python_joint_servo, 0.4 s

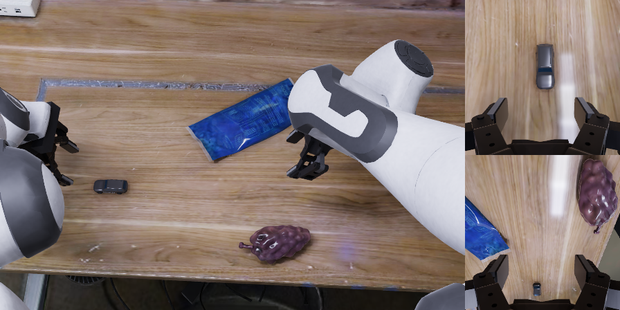R joints 12 -1 0 -137 36 136 31, 478 -78 207, -1 42 -91, -100 0 1, 64. L joints 12 18 9 -127 -36 131 94, 495 370 102, 2 -42 -91, -100 0 -3, 64. Camera -17 18 1144, 46 2 -89, 4 -100 0
right.servo_j([0.215, -0.011, -0.006, -2.392, 0.631, 2.366, 0.534])
right.gripper.move(0.064)
left.servo_j([0.211, 0.313, 0.160, -2.225, -0.626, 2.285, 1.641])
left.gripper.move(0.064)

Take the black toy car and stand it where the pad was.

right.gripper.move(0.063)
left.servo_j([0.212, 0.289, 0.170, -2.219, -0.591, 2.233, 1.604])
